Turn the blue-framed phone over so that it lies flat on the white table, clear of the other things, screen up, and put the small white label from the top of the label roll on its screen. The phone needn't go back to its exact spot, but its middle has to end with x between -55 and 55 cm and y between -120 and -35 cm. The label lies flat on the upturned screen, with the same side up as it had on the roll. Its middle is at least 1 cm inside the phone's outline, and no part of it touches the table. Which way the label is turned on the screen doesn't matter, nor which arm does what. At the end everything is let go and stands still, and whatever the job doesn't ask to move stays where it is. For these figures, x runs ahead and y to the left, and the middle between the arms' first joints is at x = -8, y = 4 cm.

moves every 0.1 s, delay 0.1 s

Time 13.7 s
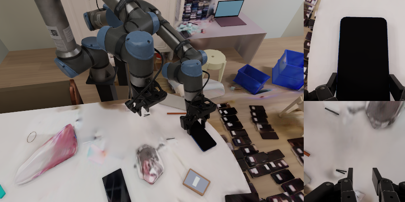C550 R493635353499600501418500443031 L554669349519591463411500454075

L500501500500500500512
L500501500500500500512
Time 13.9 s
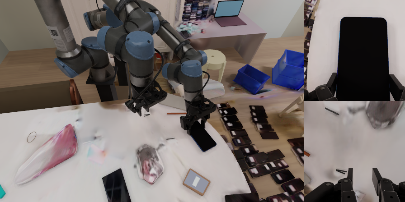C550 R493636353499600501418500443031 L554669349519591463411500454076

L500501500500500500510
hold
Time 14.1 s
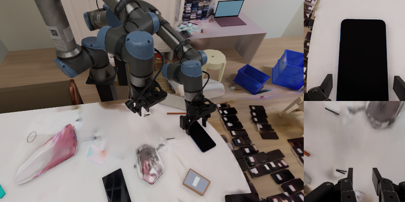C550 R493636353499600501418500443031 L554669349519591463411500454087

hold
R500500502 L500492500
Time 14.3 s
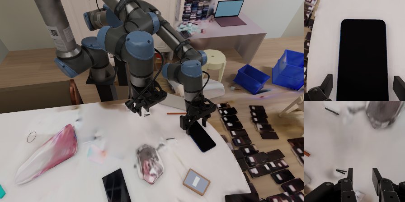C550 R493636353499600501418500443031 L554669349519591463411500454087

R500500504 L500484500
R501503517 L500465504
R502505529 L501450508
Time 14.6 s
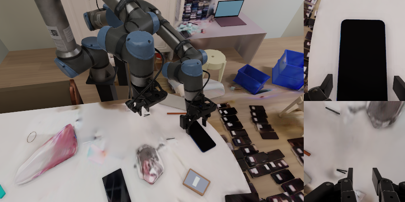C550 R494636355499600501418500443031 L553667349518591464411500454087

R503509549 L502451525
R504511560 L504462539
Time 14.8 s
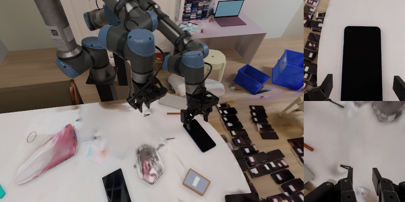C550 R494637361499600501418500443031 L553658351519591464411500454087

R504517568 L505467557
R504522568 L505467566
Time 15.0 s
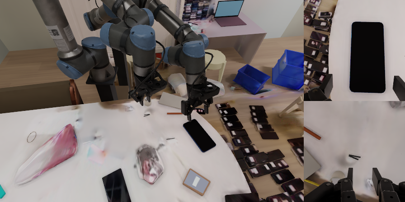C550 R495639372499600501418500443031 L554652359518591464411500454087

R503529556 L505467574
R503532544 L506468574
